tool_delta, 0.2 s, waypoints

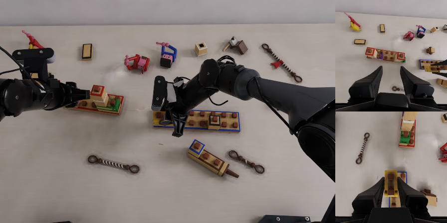R -8 624 319, -50 86 1, 4 1 100, 31. L -240 520 325, 10 84 54, 100 -8 -5, 46. Camera 698, 0 88 47, 100 0 0

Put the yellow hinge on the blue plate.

R498507501499500500469 L507501496499504500501
